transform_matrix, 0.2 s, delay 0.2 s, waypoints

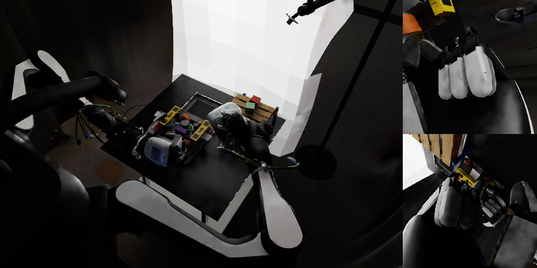R 387 -170 133, -25 23 -94, -67 -74 0, 50, tips 35 108 72, 37 34 78, 23 74 6, 39 72 -7, 54 70 -19. L 364 -26 28, 45 -31 -84, -27 -94 20, 0, tips 36 -86 69, 35 -60 71, 19 -74 13, 34 -73 -1, 49 -73 -14. Camera -164 -429 899, 55 34 -77, 53 -85 0
right matrix: 0.695 -0.675 -0.249 0.387 -0.634 -0.738 0.232 -0.170 -0.340 -0.003 -0.940 0.133; gripper: 0.050; thumb: 0.035 0.108 0.072; index: 0.037 0.034 0.078; middle: 0.023 0.074 0.006; ring: 0.039 0.072 -0.007; little: 0.054 0.070 -0.019
left matrix: 0.851 -0.273 0.449 0.364 -0.138 -0.940 -0.311 -0.026 0.507 0.202 -0.838 0.028; gripper: 0.000; thumb: 0.036 -0.086 0.069; index: 0.035 -0.060 0.071; middle: 0.019 -0.074 0.013; ring: 0.034 -0.073 -0.001; little: 0.049 -0.073 -0.014

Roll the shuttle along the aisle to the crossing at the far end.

right matrix: 0.694 -0.675 -0.249 0.386 -0.634 -0.737 0.232 -0.169 -0.340 -0.004 -0.940 0.133; gripper: 0.056; thumb: 0.035 0.107 0.072; index: 0.037 0.036 0.077
left matrix: 0.847 -0.276 0.454 0.377 -0.136 -0.939 -0.316 -0.027 0.513 0.206 -0.833 0.030; little: 0.048 -0.073 -0.014
